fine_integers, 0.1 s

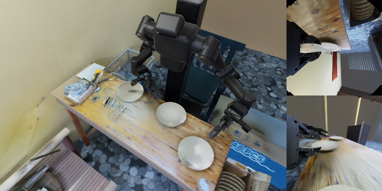R 212 38 385, 36 87 -33, -7 -32 -94, 33. L 293 447 385, 90 -29 -33, 31 -13 94, 33. Camera 950 409 1343, -54 -37 -75, -56 83 0
21209,3814,38480,-18883,3189,-3012,3335,29305,44715,38506,16359,11558,8484,3290

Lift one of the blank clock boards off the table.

20903,4401,38296,-18861,3466,-2858,3187,29266,44759,38315,16296,11668,8452,3154
